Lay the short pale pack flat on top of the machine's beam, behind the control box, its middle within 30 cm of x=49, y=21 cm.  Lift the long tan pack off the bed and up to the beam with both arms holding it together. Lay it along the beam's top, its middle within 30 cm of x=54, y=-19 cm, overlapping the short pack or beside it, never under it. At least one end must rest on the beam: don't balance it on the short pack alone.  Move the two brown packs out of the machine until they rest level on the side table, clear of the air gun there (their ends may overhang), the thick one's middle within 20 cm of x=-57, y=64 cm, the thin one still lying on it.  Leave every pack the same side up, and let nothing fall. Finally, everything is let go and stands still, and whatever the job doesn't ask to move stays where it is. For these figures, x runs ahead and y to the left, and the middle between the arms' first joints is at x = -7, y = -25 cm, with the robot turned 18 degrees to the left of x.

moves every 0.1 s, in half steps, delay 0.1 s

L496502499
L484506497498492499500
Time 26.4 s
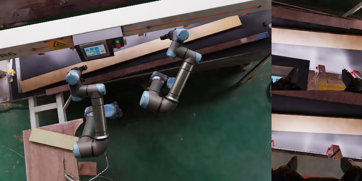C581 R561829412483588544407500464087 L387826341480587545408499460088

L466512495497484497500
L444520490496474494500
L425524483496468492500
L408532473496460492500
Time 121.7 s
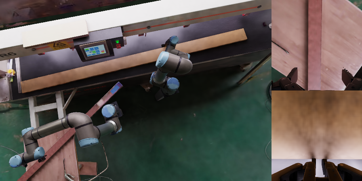C581 R577926430494597524403500476014 L306872176500600500429500570088

R510504463486502497500
R510502463486504497500
R510504465487504496500
R508502471491502497500
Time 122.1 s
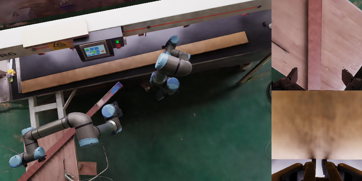C581 R578926425496598517403500477014 L306872176500600500429500570088

R507502473492502497500
R508502469494502500500
R510504463492504499500
R510502463494502500500
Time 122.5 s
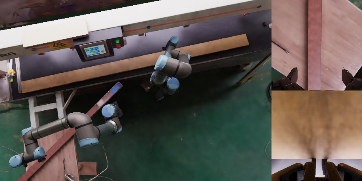C581 R580926420497599513402500479014 L306872176500600500429500570088

R508502465492502497500
R507502467494502498500
R506504468
R507502467
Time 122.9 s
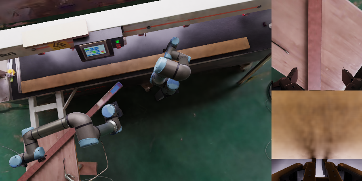C581 R581926415498600509402500480014 L306872176500600500429500570088

R508502465498502499500
R508502463
R508502465500504500500
R508502465
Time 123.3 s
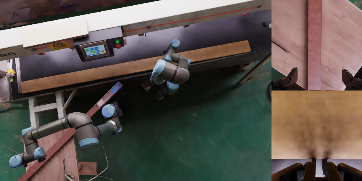C581 R583927408499600509402501481014 L306872176500600500429500570088

R505502474
R505502474497502501500
R505502472
R506502464
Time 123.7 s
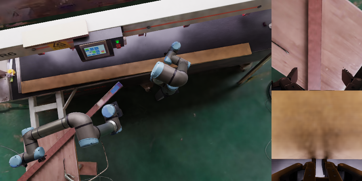C581 R584927404499600509402500483014 L306872176500600500429500570088

R506502464500502500500
R506502464
R505502466500504500500
R503502478
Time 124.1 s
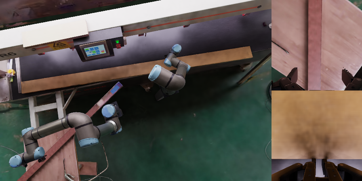C581 R585927398499600509401500484014 L306872176500600500429500570088

R501488492499504504500
R501474503500502506500
R511452499502506511540
R520440496506506513540
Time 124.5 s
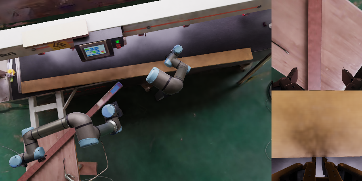C581 R585924396496600509401498486015 L306872176500600500429500570088

R539420486509510518540
R548412476510512520532
R561406468511514523518
R565410465511514525505
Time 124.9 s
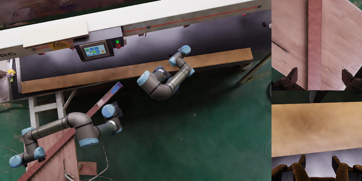C581 R592910393486598515401487492059 L306872176500600500429500570088

R569412464511514525500
R570414462511514525500
R570414460511514523500
R573416459511514523500
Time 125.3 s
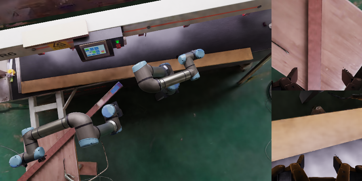C581 R604894386472593523404472499062 L306872176500600500429500570088

R573420459511514523500
R573422459509512522500
R570424460509512522500
R570424460509512524500
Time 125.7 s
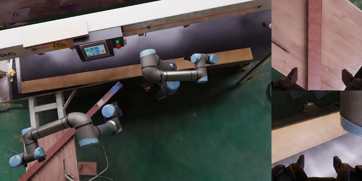C581 R617880378462587531409458505062 L306872176500600500429500570088

R574424457511514525500
R579420455511514525500
R552448471508510515500
R523478487504504508500
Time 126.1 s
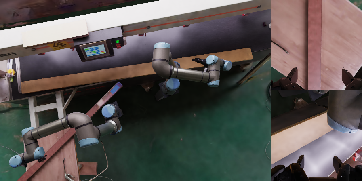C581 R630866371452578540417445509062 L306872176500600500429500570088

hold
hold
hold
hold
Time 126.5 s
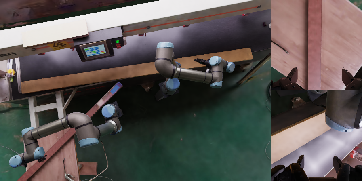C581 R632865370451577541418443510062 L306872176500600500429500571088

L497498508
L492490529500502500500
L485480564500506500500
L480468603500510500500
L477460636500512500500
L482452665500514500500
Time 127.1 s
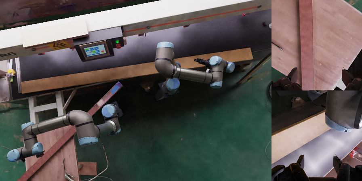C581 R632865370451577541418443510062 L303868189500600500432500573088

L490446691500518500500
L506440713500520500500
L524436728500522500500
L547436735500522500500
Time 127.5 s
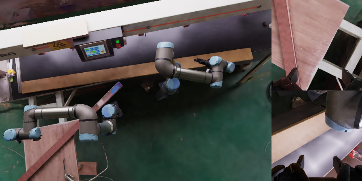C581 R632865370451577541418443510062 L302858224500600500441500581088

L570436737500526500500
L594438733500526500500
L618440719500528500500
L640444704500528500500
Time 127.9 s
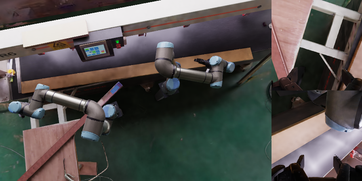C581 R632865370451577541418443510062 L315846267500600500454500589088

L658448682500528500500
L671454657500528500500
L677460627500528500500
L677466600500530500500
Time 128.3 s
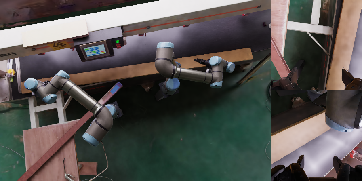C581 R632865370451577541418443510062 L343837299500600500471500596088

L675472574500528500500
L667478550500528500500
L655484529500526500500
L640490511500524500500
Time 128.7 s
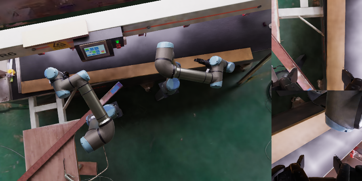C581 R632865370451577541418443510062 L375832312500600500489500599088

L625494498500522500500
L608498488500522500500
L591500482501520498500
L573504478501516498500
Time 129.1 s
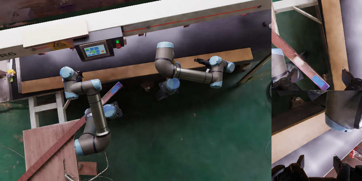C581 R632865370451577541418443510062 L397831312500600500503500600088

L558504477498514499500
L544504481497512501500
L530504485500508500500
L518504491500504500500
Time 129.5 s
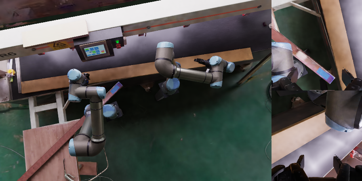C581 R632865370451577541418443510062 L407831308500600500512500599088

L508502494
hold
hold
hold
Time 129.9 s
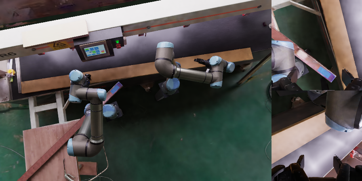C581 R632865370451577541418443510062 L409831307500600500513500599088

hold
L501504504499502502500
L503516516494506504500
L510532533487514508500
L518550553479522512500
L528566567473530516500
